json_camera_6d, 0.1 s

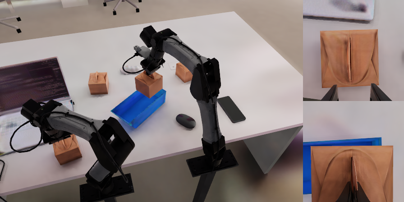R -15 -135 1113, -26 45 86, 69 -54 49, 4. L -361 141 937, -15 37 92, 91 -32 28, 32. Camera 938, -1 -69 -73
{"right": {"position": [-0.015, -0.135, 1.113], "rotation": [-0.682, -0.712, 0.167, 0.685, -0.543, 0.486], "gripper": 0.004}, "left": {"position": [-0.361, 0.141, 0.937], "rotation": [-0.397, -0.871, 0.288, 0.905, -0.320, 0.279], "gripper": 0.032}}

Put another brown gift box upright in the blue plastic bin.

{"right": {"position": [-0.029, -0.131, 1.111], "rotation": [-0.699, -0.702, 0.134, 0.652, -0.549, 0.523], "gripper": 0.001}, "left": {"position": [-0.361, 0.140, 0.936], "rotation": [-0.396, -0.872, 0.287, 0.905, -0.319, 0.280], "gripper": 0.032}}
